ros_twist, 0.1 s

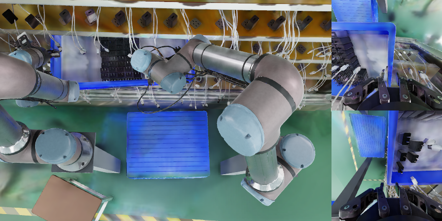R 320 -39 -85, 11 -54 -84, 99 9 8, 40. L 416 535 -79, 51 2 -86, -7 100 -2, 40. Camera -116 32 1151, 23 0 -97, 2 -100 0

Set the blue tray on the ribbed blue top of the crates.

right_twist: {linear: {x: 0.009, y: -0.003, z: -0.130}, angular: {x: 0.00, y: 0.00, z: 0.00}}
right_gripper: {position: 0.039}
left_twist: {linear: {x: 0.046, y: 0.003, z: -0.125}, angular: {x: 0.00, y: 0.00, z: 0.00}}
left_gripper: {position: 0.039}
